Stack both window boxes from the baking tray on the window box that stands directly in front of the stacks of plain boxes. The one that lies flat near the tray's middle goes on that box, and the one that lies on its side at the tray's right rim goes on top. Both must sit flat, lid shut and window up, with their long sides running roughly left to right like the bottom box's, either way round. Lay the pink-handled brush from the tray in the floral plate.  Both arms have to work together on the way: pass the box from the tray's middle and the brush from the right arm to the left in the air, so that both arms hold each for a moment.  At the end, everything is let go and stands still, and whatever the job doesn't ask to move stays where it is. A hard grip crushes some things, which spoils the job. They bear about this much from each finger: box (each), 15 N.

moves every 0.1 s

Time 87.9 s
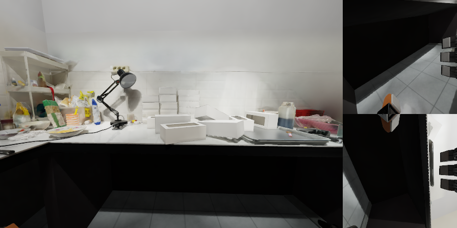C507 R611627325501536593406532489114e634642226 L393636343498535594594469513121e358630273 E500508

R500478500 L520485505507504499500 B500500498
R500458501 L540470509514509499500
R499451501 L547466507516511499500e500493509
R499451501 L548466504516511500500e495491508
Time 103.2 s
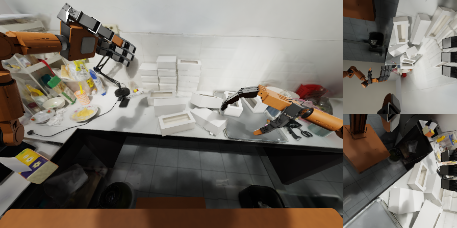C543 R588597337472591468515472405114e652619250 L451534380586536463490581557121e366577310 E500545

B516486506
B516486506
B516486507
B515486506
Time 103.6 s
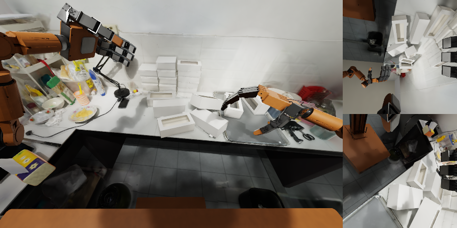C544 R587599339472591468516472406114e652621252 L449537379586536464489581557121e365580308 E500545

B515486506
B515487507
B516487506
B516487506
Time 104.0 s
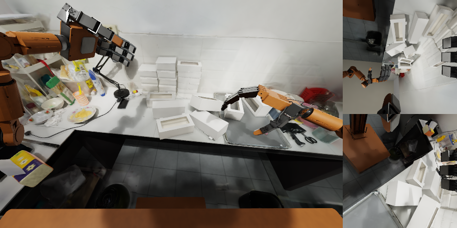C544 R586599331472591468515472405114e650621244 L448536373586536463490581557121e364580303 E500545

B516486506
B516486507
B515486506
B515486506
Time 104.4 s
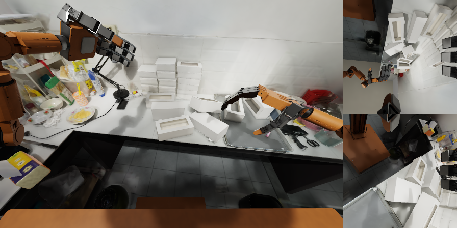C544 R589594338472591468516472405114e653616251 L451531379586536464490581557121e367575308 E500545

B515486507
B516486507
B516486506
B516486506
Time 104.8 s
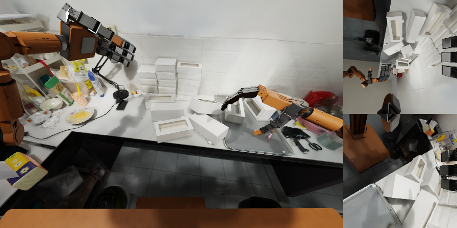C544 R587599339472591468517472406114e653621252 L449536378586536465489581557121e366579307 E500545

B516487506
B515487506
B515487506
B515486506
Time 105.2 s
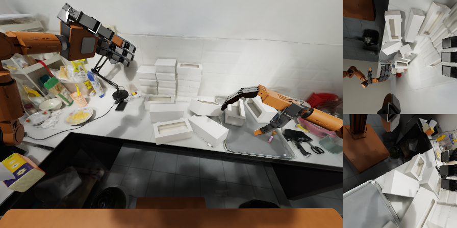C545 R588599335472591468515472405114e652621248 L450537377586536464490581557121e366580306 E500545

B515486506
B516486507
B516486507
B516486506
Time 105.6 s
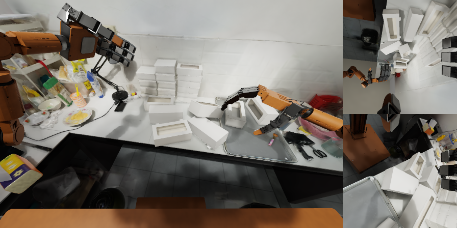C544 R586598337473591468517472406114e652620251 L448535376586536465489581557121e365578304 E500545

B516486506
B515486506
B515486506
B515486506
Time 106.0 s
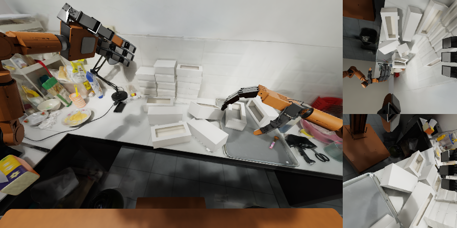C545 R590598337472591468516472405114e654620250 L452535377586536464490581557121e368578307 E500545

B515487506
B516487507
B516487507
B516486506
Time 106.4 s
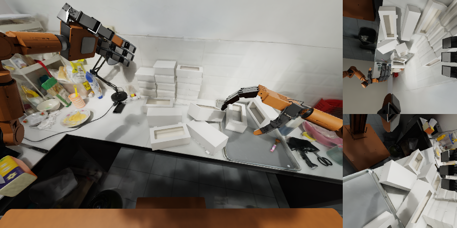C544 R588596337472591468515472405114e652618249 L451533378586536464490581557121e366577308 E500545

B516486506
B515486506
B515486506
B515486506
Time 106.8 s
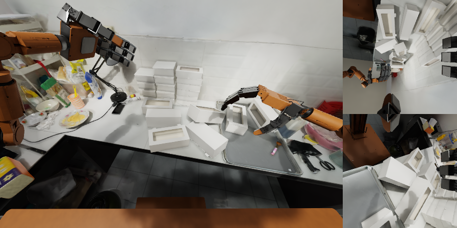C543 R588598340472591468516472406114e653620253 L450535379586536464489581557121e366578309 E500545

B515486507
B515486507
B516486506
B516486506
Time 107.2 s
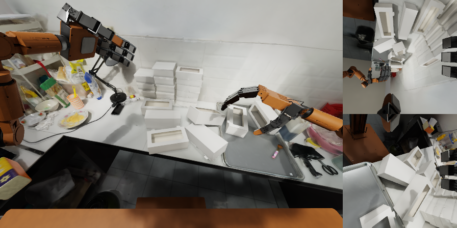C544 R587599337472591468516472405114e652621250 L450536377586536464490581557121e366579307 E500545

B516487506
B515486506
B515487506
B515486506
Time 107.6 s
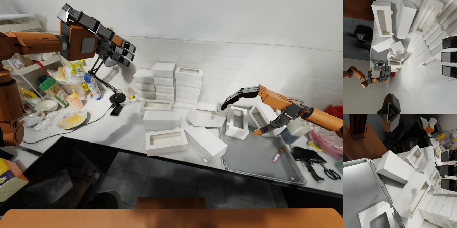C544 R588599336472591468516472406114e654621250 L450536376586536465489581557121e367580305 E500545

B515486507
B515486507
B516486506
B516486506
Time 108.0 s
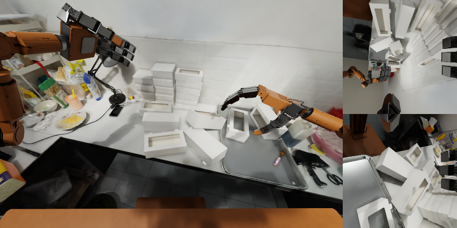C544 R587602339472591468516472405114e652624252 L450539380586536464490581557121e366582310 E500545

B516486506
B515486506
B515486506
B515487507
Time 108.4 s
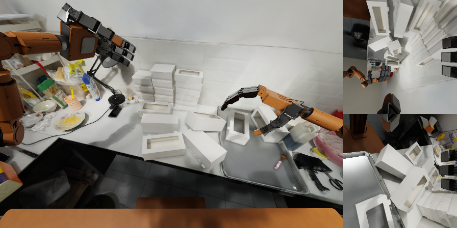C545 R588597336472591468516472406114e653619250 L450534376586536465489581557121e367578305 E500545

B515487506
B516486506
B515486506
B516486506
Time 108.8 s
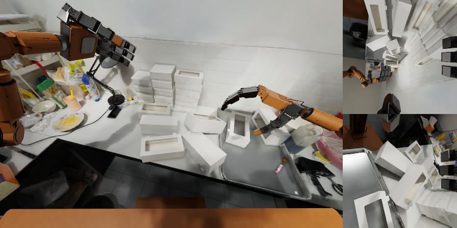C544 R588600336472591468516472406114e653622250 L450537376586536464489581557121e366580305 E500545

B516486506
B516486507
B515486507
B515486506
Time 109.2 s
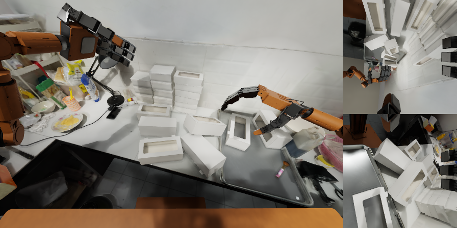C544 R589599339473591468517472406114e655621253 L451537378586536465489581557121e368580306 E500545

B515486506
B515486506
B515486506
B515486506
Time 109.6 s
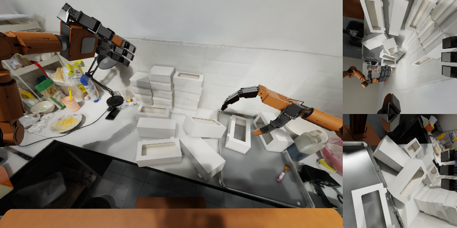C544 R587599336472591468516472405114e651621249 L449536377586536464490581557121e365579307 E500545

B515486506
B515487506
B515487506
B516487507
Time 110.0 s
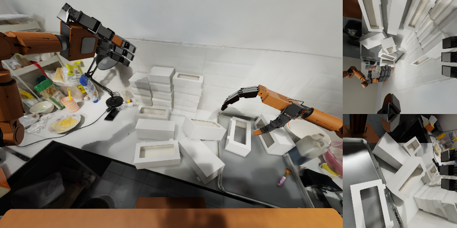C544 R587597334472591468516472405114e651619247 L449534374586536464490581557121e365578304 E500545

B516486507
B516486506
B515486506
B515486506
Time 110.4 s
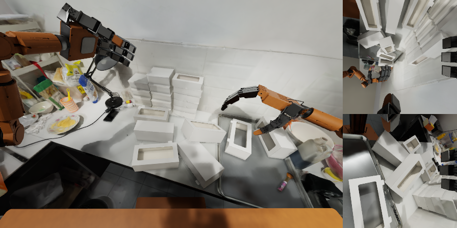C544 R588599337472591468516472406114e653621251 L450536377586536464489581557121e367580307 E500545

B515486506
B515486506
B515486506
B511489505
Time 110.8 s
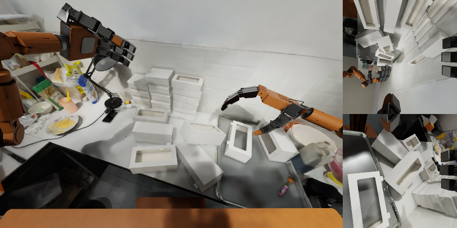C545 R585597335472591468516472405114e649619248 L447534375586536464490581557121e363578305 E500545

B508492503
B504496502
hold
hold
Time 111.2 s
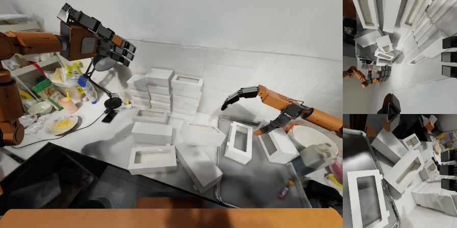C544 R591602338471591469513472405114e653624250 L454539381585536462491581558121e368583313 E500545

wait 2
R503503503500500499500e500500502
R511510512501501496500e499499508
R522520523503502492500e497498517
R531529532504502488500e496496525
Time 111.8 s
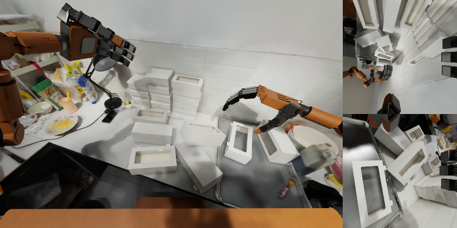C544 R596606343477593472510473404114e653623253 L454539381585536462491581558121e368583313 E500545

R537534536504501485500e496493532
R541538537503499483500e495489537
R541538534502496482500e494486540
R540537529502493482500e493482541
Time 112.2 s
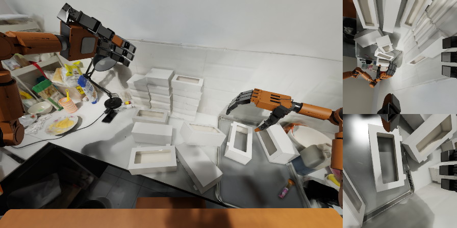C544 R614623358502597476505476403114e651619267 L454539381585536462491581558121e368583313 E500545

R537533522502491483500e493480539
R532529515501490485500e493479536
R526523509500488488500e494477533
R520516505500488490500e495477529
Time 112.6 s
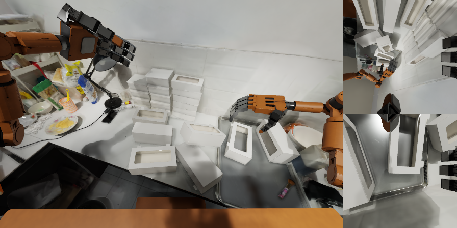C544 R629637365529594481516476404114e648609284 L454539381585536462491581558121e368583313 E500545

R514510501500489492500e495480523
R509506499500491495500e496485517
R505502499500495498500e498491509
R502500500e499496504
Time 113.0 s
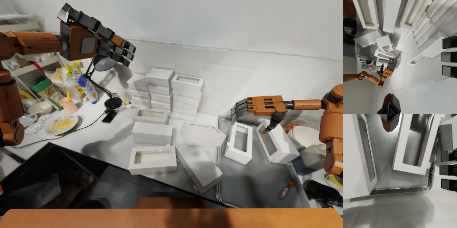C544 R633639365537592484524474406114e647604290 L454539381585536462491581558121e368583313 E500545

hold
hold
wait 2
R499514501e498503499
R496547504e494509498
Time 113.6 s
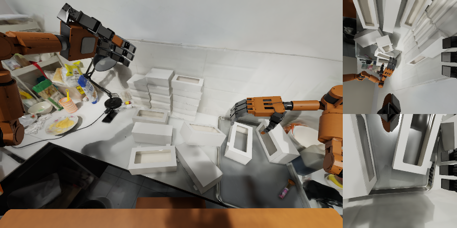C544 R633644366537592486524475406114e646604290 L454539381585536462491581558121e368583313 E500545

R494573502e491512497
R496560497e493510498
R498525497e496505499
R499505499
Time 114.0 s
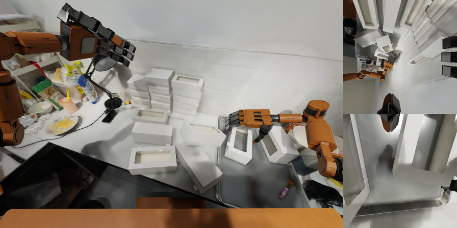C544 R631664365537591484524473407114e644608290 L454539381585536462491581558121e368583313 E500545

hold
hold
hold
R498499502500500499494
R497499503500501499494
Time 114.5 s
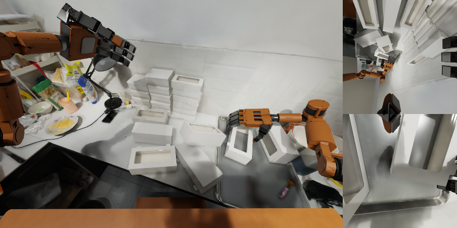C544 R631664365538591484524474407108e644608290 L454539381585536462491581558121e368583313 E500545

R499500502500500500488
R500500501500500500488
R500476500500500500496
R500453500500500500494
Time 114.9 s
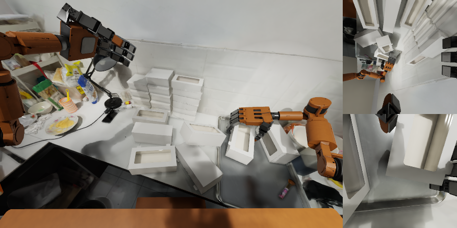C544 R630657366537591483524473407091e644608289 L454539381585536462491581558121e368583313 E500545

R495445503502503503500
R490447504503506506500
R482450506504508509500
R474453508505510512500
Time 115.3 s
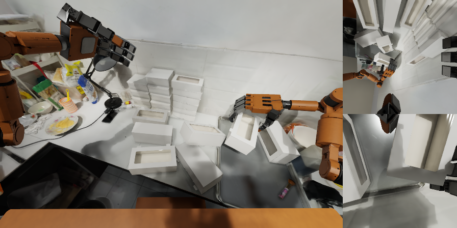C544 R625634368526595484517479404091e644610287 L454539381585536462491581558121e368583313 E500545

R469456509505511513500
R465458510505511513500
R463459511505510512500
R463461510504510512500
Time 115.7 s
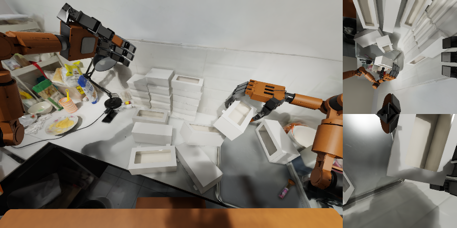C544 R610616372505599489504488401091e638618283 L454539381585536462491581558121e368583313 E500545

R461463511504511512500
R461466511504511512500
R460466511504510512500
R461467512504510512500
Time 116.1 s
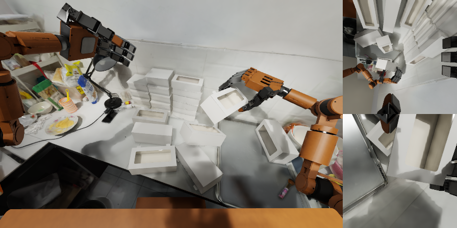C544 R593601377486599495490494401091e628625281 L454539381585536462491581558121e368583313 E500545

R460467512504510511500
R458468512504510511500
R474481507503506507500
R492495502501502502500
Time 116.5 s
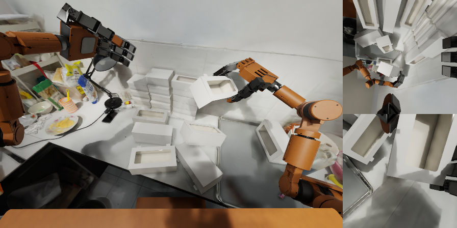C544 R579590381473596503480497402091e616629281 L454539381585536462491581558121e368583313 E500545

hold
hold
hold
hold
R498498501e499500500
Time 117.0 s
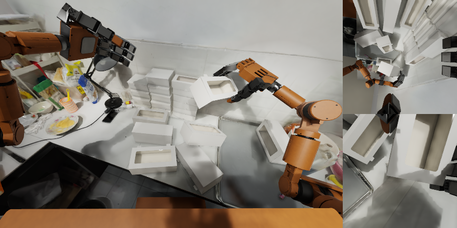C544 R580590381473596502480497402091e616629280 L454539381585536462491581558121e368583313 E500545

R494495503503500501500e498501500
R488491504505500502500e496502499
R481486505507499503500e494502499
R475482507509500503500e492502500
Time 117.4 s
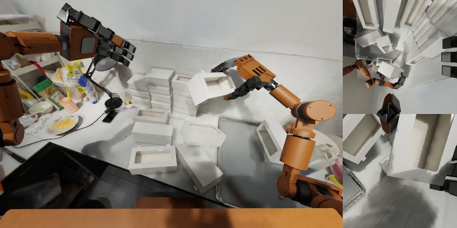C544 R574586384471595511480505402091e614629280 L454539381585536462491581558121e368583313 E500545

R471478508510500505500e490502500
R468475508511500506500e488502500
R466472507511501507500e487502499
R464470506511502509500e486503499
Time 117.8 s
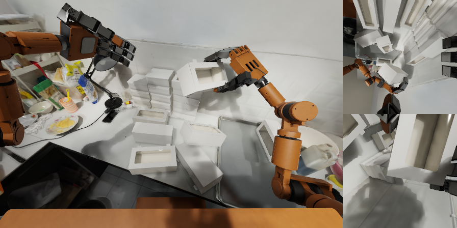C544 R560575387463589527477520405091e609630280 L454539381585536462491581558121e368583313 E500545

R463470505510503511500e485503498
R463471503508504512500e484503498
R465473503506504512500e484502498
R467477503504505512500e483502499
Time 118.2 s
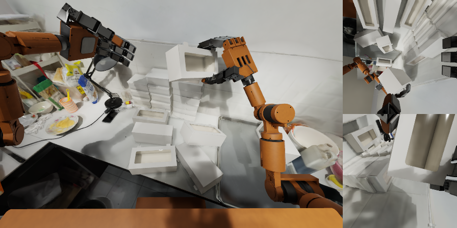C544 R547565390453579539469526409091e603632280 L454539381585536462491581558121e368583313 E500545

R469484503502507512500e483502497
R472490504499508512500e483502497
R470498502495507512500e483501497
R472507502493508510500e483501497
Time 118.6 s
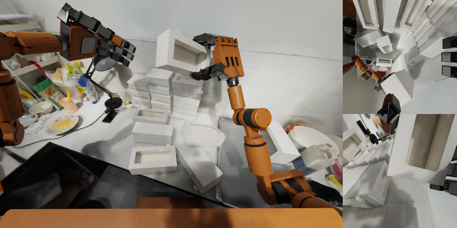C544 R534561392445570544453517414091e595632278 L454539381585536462491581558121e368583313 E500545

R472516500490508507500e485501497
R471523498488506506500e485500497
R468530495486505505500e484500497
R469537492485506502500e485500496
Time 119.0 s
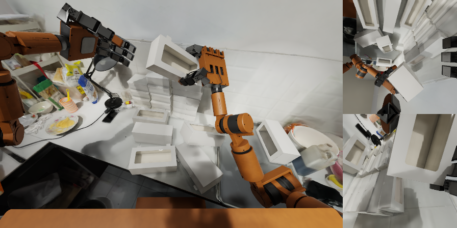C544 R522572391444574538443498418091e589633277 L454539381585536462491581558121e368583313 E500545

R469542488483505500500e486500496
R471545485483504498500e487500496
R473544482484503497500e489500496
R475543480485502495500e490499497
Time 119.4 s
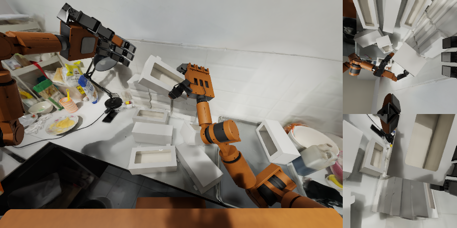C544 R510591385449583522437481424091e583633276 L454539381585536462491581558121e368583313 E500545

R478541478486501495500e491500497
R482537479488500495500e493500497
R485532480490500495500e494500497
R488526482492500495500e494499498
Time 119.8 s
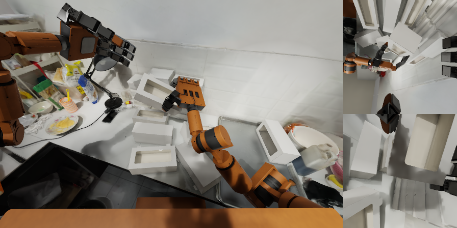C544 R503606377455589508435474429091e580633275 L454539381585536462491581558121e368583313 E500545

R491518487494500496500e495499499
R495510492496500498500e497499500
R498503497e499500500
hold
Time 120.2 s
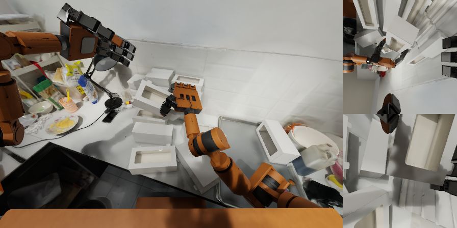C544 R501610374458591503434472430091e579632275 L454539381585536462491581558121e368583313 E500545

hold
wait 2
R495504504497501502500e498494509
R488513514490505504500e494480530
R490518522487510505500e491467545
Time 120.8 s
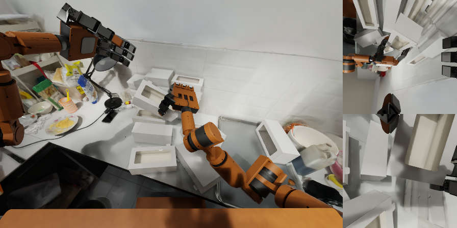C544 R498614378454589497432462437091e578628281 L454539381585536462491581558121e368583313 E500545

R498510519491510503500e493471536
R501502510496506500500e496485517
R500499502
hold
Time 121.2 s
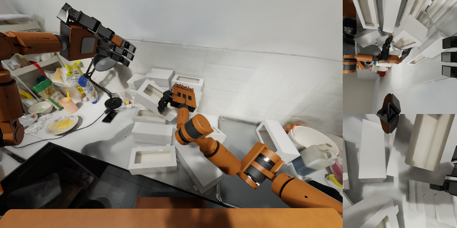C544 R498616382452588495428458445091e576621289 L454539381585536462491581558121e368583313 E500545

hold
hold
L503505501501500503500e501500501
L511518502504501511500e503501501
L520533503508503520500e506502501
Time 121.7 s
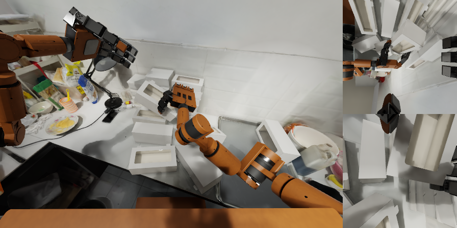C544 R498616382452588495428458445091e576621289 L457545382580548463482577561121e369583313 E500545

L525545503513505528500e507503501
L527553503516507535500e508503501
L527557501518509539500e509502502
L525553498521510540500e509503501
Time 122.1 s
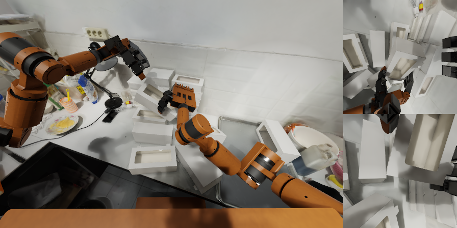C544 R498616382452588495428458445091e576621289 L467565383545584471460548578121e372584314 E500545

L522546497523511539500e508502501
L521538495522512536500e507501501
L517530494519510531500e506500501
L512519495516508523500e505500501
